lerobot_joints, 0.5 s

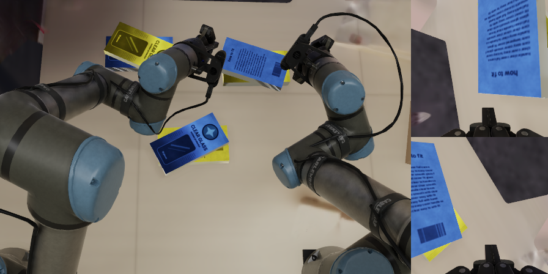R joints -58 -91 -139 -3 70 -34, 538 -317 151, 68 2 -74, 64 -52 57, 0. L joints -116 -125 -109 11 82 84, 583 -95 89, 56 -46 -68, -68 22 -70, 0. Camera 1 -1 1236, 28 -6 -96, -1 -100 6
{"right_j1.pos": -58.2, "right_j2.pos": -91.2, "right_j3.pos": -138.9, "right_j4.pos": -3.0, "right_j5.pos": 70.2, "right_j6.pos": -34.2, "right_grip.pos": 0, "left_j1.pos": -116.3, "left_j2.pos": -125.4, "left_j3.pos": -108.9, "left_j4.pos": 10.9, "left_j5.pos": 82.1, "left_j6.pos": 84.0, "left_grip.pos": 0}

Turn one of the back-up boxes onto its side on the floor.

{"right_j1.pos": -53.8, "right_j2.pos": -101.6, "right_j3.pos": -146.8, "right_j4.pos": 17.4, "right_j5.pos": 65.7, "right_j6.pos": -47.3, "right_grip.pos": 0, "left_j1.pos": -116.3, "left_j2.pos": -125.4, "left_j3.pos": -108.9, "left_j4.pos": 10.9, "left_j5.pos": 82.1, "left_j6.pos": 84.0, "left_grip.pos": 0}
